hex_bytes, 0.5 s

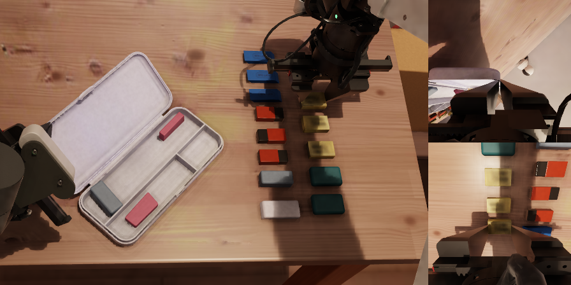R 246 672 438, 1 100 0, -100 1 -9, 36. L -114 623 327, 23 46 86, -60 -63 49, 2. Camera 696, 13 88 46, 99 -15 0

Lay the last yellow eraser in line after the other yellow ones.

7FB7F97FF80D80880E6A3800800800800800800FFF
